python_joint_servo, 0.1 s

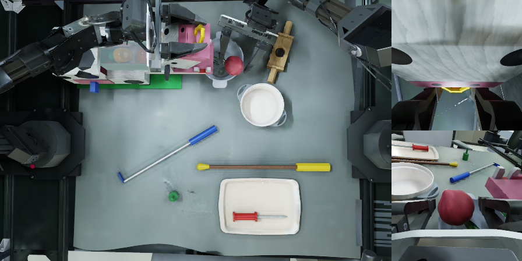R joints -50 49 -18 59 103 -141, 207 -56 78, -89 34 -31, 29 94 20, 61. L joints 44 1 30 -112 48 126, 224 22 270, -1 -100 -9, 100 -1 -1, 39. Camera 9 3 859, 3 5 -100, 0 -100 -5
right.servo_j([-0.878, 0.852, -0.320, 1.030, 1.801, -2.463])
right.gripper.move(0.061)
left.servo_j([0.771, 0.025, 0.525, -1.957, 0.836, 2.199])
left.gripper.move(0.039)

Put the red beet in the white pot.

right.servo_j([-0.877, 0.856, -0.318, 1.027, 1.802, -2.462])
right.gripper.move(0.062)
left.gripper.move(0.033)
